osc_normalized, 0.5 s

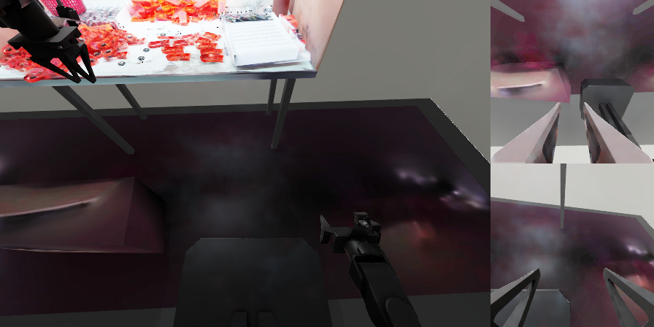R 326 -262 -167, 83 -7 -55, 1 -99 14, 99. L 600 419 115, 1 0 -100, -1 -100 0, 36. Base. Camera 220 23 353, 50 1 -87, 0 -100 -1

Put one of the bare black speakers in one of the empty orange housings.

[0.000, 0.000, 0.000, 0.000, 0.000, 0.000, -0.97, 0.000, 0.000, 0.000, 0.000, 0.000, 0.000, 0.28, 0.154, -0.010, 0.000]
